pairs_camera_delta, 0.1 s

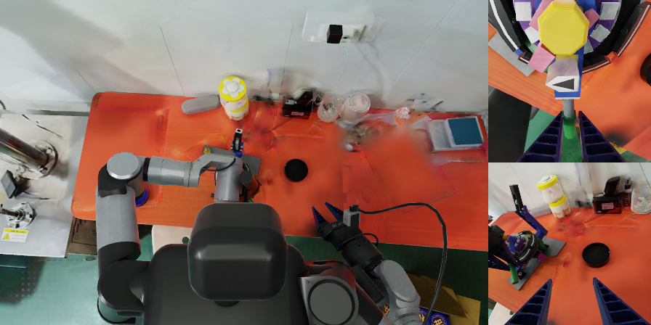R 242 140 1038, -43 -65 63, 90 -22 38, 50. L 17 125 1137, 18 25 95, 79 -62 1, 20. Camera 1244, 0 -31 -95

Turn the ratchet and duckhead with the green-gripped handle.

R: position x=+0 y=+0 z=+0 rotation rx=+0.0 ry=+0.0 rz=+0.1 grip=+1 | L: position x=+4 y=-5 z=+1 rotation rx=+0.0 ry=-0.5 rz=-3.1 grip=-1
